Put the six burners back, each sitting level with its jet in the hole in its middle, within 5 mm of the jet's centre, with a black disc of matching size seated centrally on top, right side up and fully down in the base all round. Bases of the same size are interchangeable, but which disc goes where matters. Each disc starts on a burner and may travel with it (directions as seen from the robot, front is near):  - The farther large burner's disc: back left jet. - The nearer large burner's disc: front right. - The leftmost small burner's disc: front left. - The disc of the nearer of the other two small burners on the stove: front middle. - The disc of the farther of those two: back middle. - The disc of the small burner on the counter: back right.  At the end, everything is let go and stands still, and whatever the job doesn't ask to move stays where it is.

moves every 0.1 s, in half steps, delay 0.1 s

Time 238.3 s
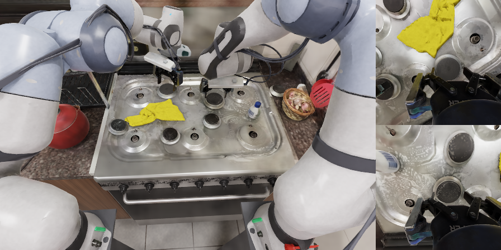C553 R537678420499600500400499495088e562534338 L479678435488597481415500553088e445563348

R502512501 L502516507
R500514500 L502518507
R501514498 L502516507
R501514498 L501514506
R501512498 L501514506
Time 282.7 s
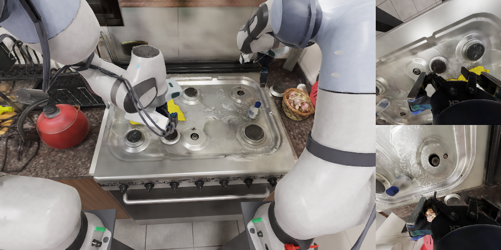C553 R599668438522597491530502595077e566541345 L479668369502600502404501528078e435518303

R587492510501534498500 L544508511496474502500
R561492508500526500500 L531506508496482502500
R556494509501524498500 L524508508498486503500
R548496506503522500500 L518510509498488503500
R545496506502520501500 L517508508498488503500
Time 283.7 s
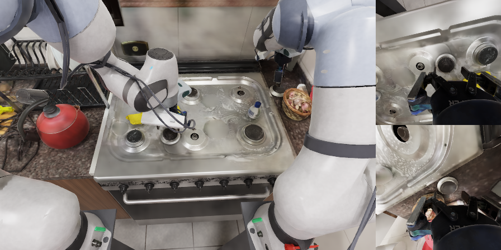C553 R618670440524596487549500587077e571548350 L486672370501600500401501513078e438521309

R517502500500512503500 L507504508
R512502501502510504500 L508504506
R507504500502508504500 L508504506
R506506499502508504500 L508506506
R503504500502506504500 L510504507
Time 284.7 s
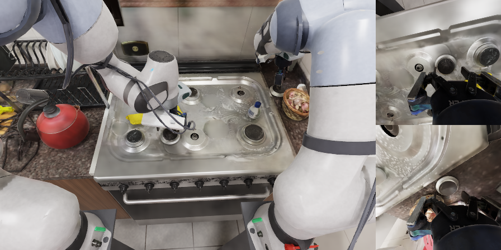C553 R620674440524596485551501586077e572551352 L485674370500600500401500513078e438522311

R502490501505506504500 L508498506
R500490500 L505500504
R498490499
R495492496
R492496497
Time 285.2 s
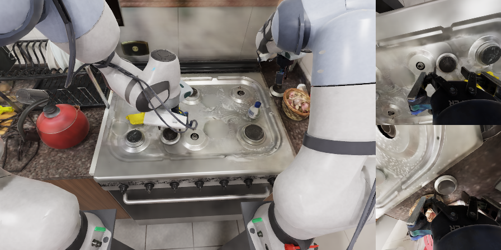C553 R621673441523596486553499585077e572550352 L487674371500600500401500512078e439522311

R492500494
R494502491
R499502492
R500502493
hold
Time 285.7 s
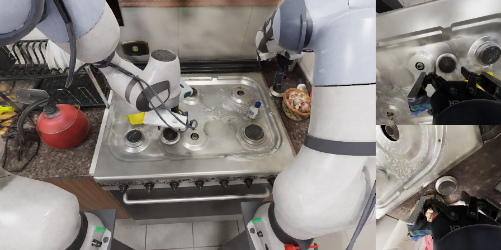C553 R620673440522597486553500585077e572549351 L486674371500600500401500512078e439522311

hold
hold
hold
hold
R502514504 L500510497
R502526504 L500520497
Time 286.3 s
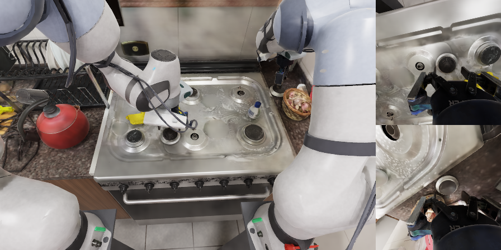C553 R620673440522597487553500585077e572549351 L486674371500600500401500512078e439522312

R502526504 L500522497
R504534505 L502530497
R505536506 L504532498
R507536508 L506530502
R505534506 L508528503
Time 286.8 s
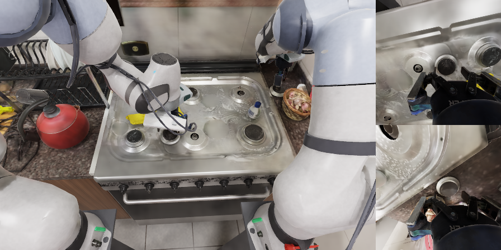C553 R620676440522597487553500585077e573550352 L486677370498600499401498513078e440523313

R504534508 L506526505
R504528508 L508520506
R504526508 L508518503
R504524508 L508518503
R502524507 L508516503
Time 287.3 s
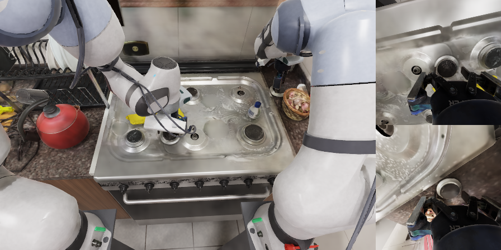C553 R620679439522597486553500585077e573552353 L486680370498600499401499513078e440525316

R502522507 L508516503
R502520507 L506514505
R502518507 L506512505
R504516508 L506510505
R504514508 L506508505
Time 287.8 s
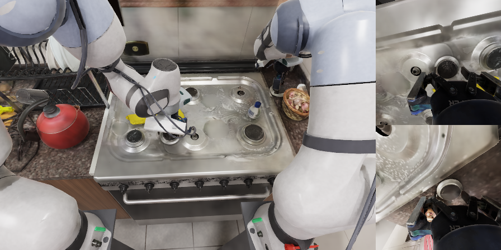C553 R620681439522597486553500585077e573553353 L485681370498600499401499513078e441526317

R504510508 L508506503
R503504510 L506506502
R501500508 L504504501
R501498506
hold
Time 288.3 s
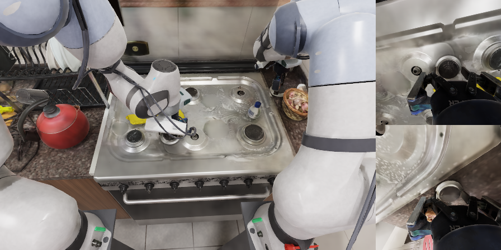C553 R620682440522597487553499585077e573554354 L486682370500600500401500512078e441526317

hold
R501498496
R501498496
R501498496
R499498494
R500498497
hold
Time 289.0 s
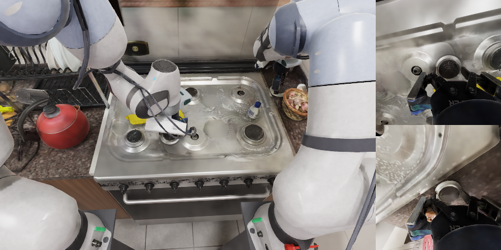C553 R620682440522597487553500585077e573554354 L487682370500600500401500512078e441526318

hold
hold
R500498500500500500460 L500500500500500500460
R498498499500500500460 L498500499500500500460
R498498499500500500460 L498500499500500500460
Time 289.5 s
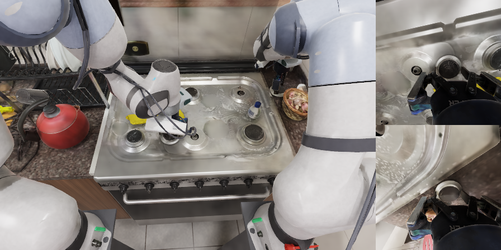C553 R620682440522597486553500585063e573554354 L487682370500600500401500512063e441526318

R498498499500500500460 L498498499500500500460
R498498499500498500460 L498494499500500500460
R498498499500498500460 L498494499500500500460
L498494499
L498494499
L498494499
L498494499
L498494499
L498494499
R499480504 L498484499
R498460509 L498474499
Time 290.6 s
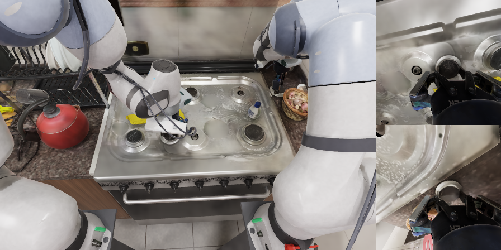C553 R620682440522597487553500585063e572554354 L487682371500600500401500512063e441526317

R489436512 L500456497
R479418514 L499444494
R456430505 L509438492
R438448496 L516438489
R425472484 L530454487
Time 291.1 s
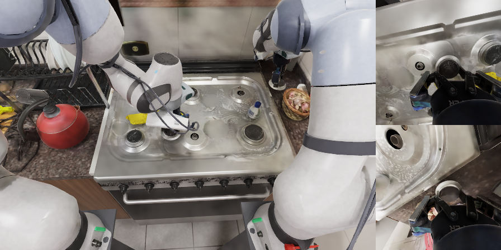C553 R614671443520597487552500586063e570550351 L488674372499600502401499511063e440523312

R418490473 L541468486
R418498466496504495490 L552484487
R421498466498504496490 L561494488
R424496468499504494490 L567500490
R426492469499504494490 L572504491494496498490
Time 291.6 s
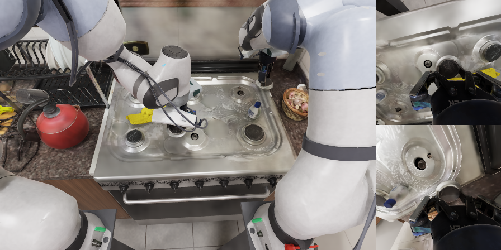C553 R596671440520597486551502586063e564546348 L495668370499600503401499514063e441521309

R426490469501504496490 L573510492494496498490
R426490469501504496490 L575516494494498498490
R451490476501502496490 L558520496494498498490
R455492476 L550522497494498498490
R463494480501502496490 L541522498494498498490
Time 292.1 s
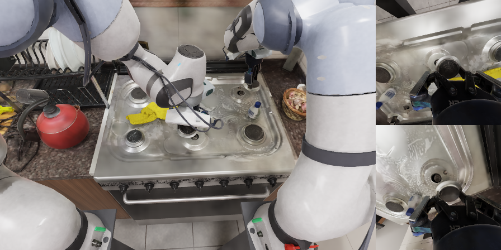C553 R581671437520597486551502586063e558543345 L505668369500600502401500513063e444522309

R464494481502504494490 L537520500
R474494485502504494490 L530518500
R477496488502502494490 L528518499
R481496488 L526518499
R483498490 L526520499
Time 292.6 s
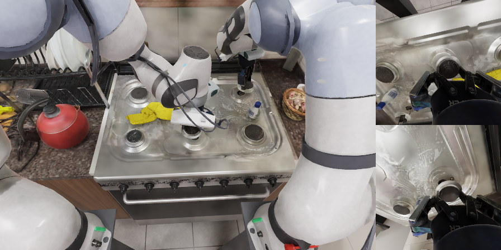C553 R574671435520597486552502586063e555542344 L509669369501600502401500513063e445524311

R486498489 L523520500
R487496490 L523520500
R493496492 L517520500
R498500496 L514522501
R500504497 L512524501
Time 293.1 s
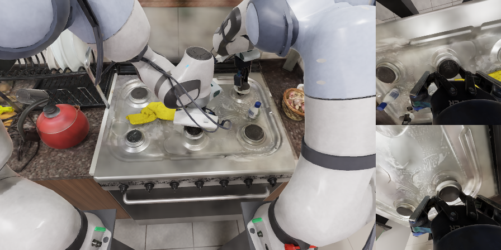C553 R571672434521597485552502586063e554542343 L511669369501600501401501512063e446524312

R501508498 L510524503
R501506498 L512522504
R504506501 L512520504
R506504502504502495490 L511518506
R508502503504502495490 L511518506
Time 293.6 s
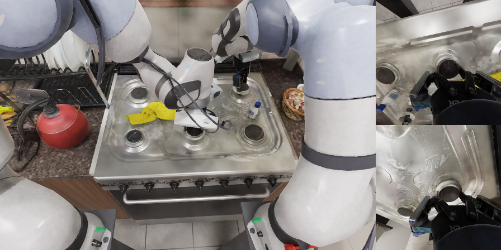C553 R570672433520597485552503586063e554542343 L511670368501600500401501512063e446525313

R508502503504502495490 L509516504
R508502503504502495490 L509516504
R505502504 L506512505
R503502502 L503508502
hold
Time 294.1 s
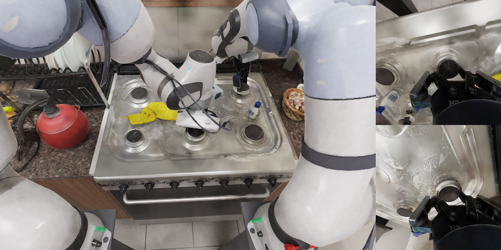C553 R571673433522596486552500585063e554542343 L512673369500600500401501512063e447526315

hold
L497494500
L498494499
L498494499
L497494498
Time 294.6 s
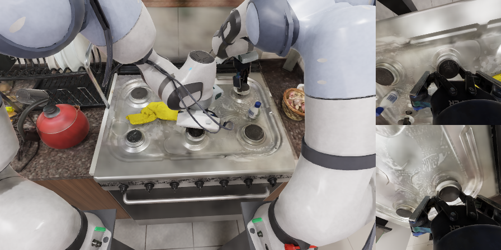C553 R571673433522596486553500585063e554542343 L512673369500600500401501512063e448527316

L497494498
L497494498
L497494498
L497494498
L497494498
L497496498
L495498496
L496500495
L495502494
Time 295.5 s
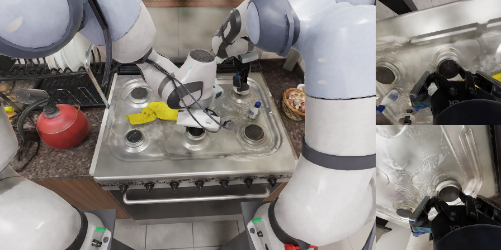C553 R571673433522597486553500585063e554542343 L513672369501600500401501512063e448527315

L496502495
L497500498
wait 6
R500510500 L500510500
R500518500 L500520500
R500526500 L502526501
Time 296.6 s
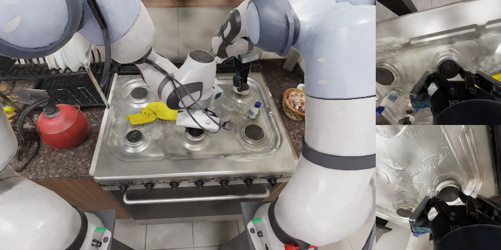C553 R571673433522597486553500585063e554542343 L512673369500600500401500512063e448527315

R502532501 L503532502
R502534501 L506534502
R500534503 L509536504
R500530503 L510536503
R500528503 L509534504
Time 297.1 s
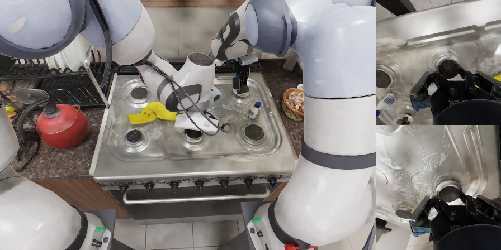C553 R571676432523596485552501585063e554543344 L510675368499600500401499512063e448527316

R500524503 L511530506
R499520504 L511528506
R499518504 L511524506
R499518504 L511524506
R499520504 L512524507
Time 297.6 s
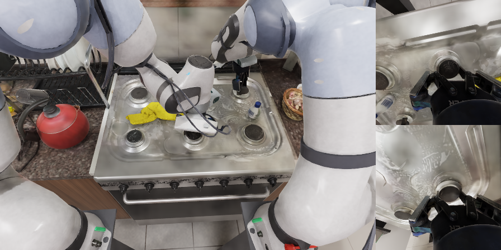C553 R571677432523596486552501585063e554544344 L510676368499600500401499512063e449528316

R499522504 L512524507
R499520504 L512526507
R499518504 L512526507
R498514503 L512526507
R498514503 L511526506
